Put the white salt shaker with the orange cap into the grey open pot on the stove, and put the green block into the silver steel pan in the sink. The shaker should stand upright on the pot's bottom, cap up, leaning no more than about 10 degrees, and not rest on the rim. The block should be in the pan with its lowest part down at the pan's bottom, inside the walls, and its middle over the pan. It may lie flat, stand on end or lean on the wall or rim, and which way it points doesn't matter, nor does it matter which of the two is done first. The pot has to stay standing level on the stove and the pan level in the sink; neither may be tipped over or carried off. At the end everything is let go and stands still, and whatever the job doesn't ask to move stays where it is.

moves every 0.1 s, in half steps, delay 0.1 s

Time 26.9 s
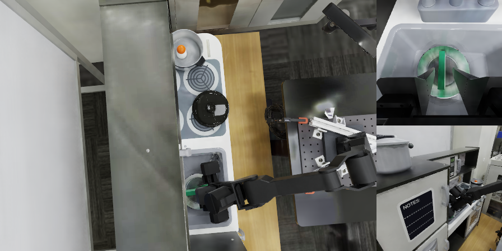C587 R508738211445582484482507598037

R550426513500500500509
R554430512500498500534
R550436515500500502528
R537452510500500500528
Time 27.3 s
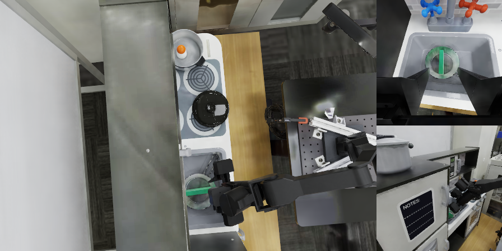C587 R517724214445582484482507598068

R525464507500500500509
R511484505502500500507
R504494500
hold
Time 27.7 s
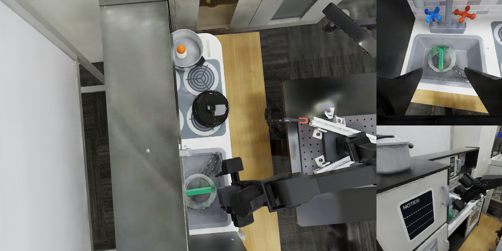C587 R522718215445582484482507598087

hold
hold
hold
hold
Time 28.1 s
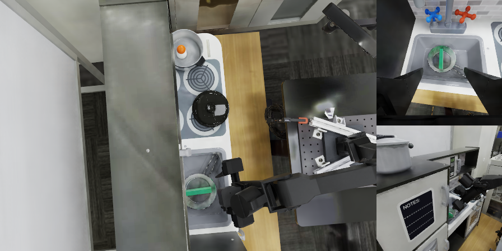C587 R522718214445582484482506598086

hold
hold
hold
hold
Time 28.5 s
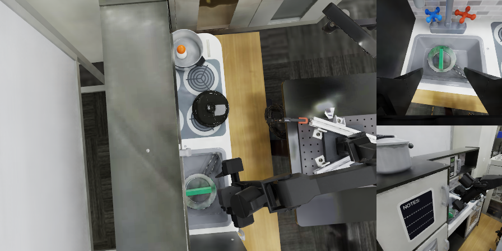C587 R522718215445582484482506598086

hold
hold
hold
hold
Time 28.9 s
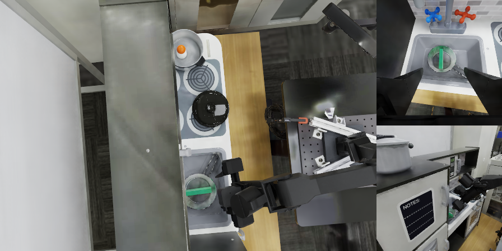C587 R522718215445582485482506598086

hold
hold
hold
hold
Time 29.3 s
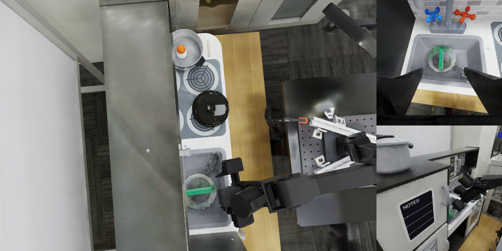C587 R522718215444582485482506598086

done
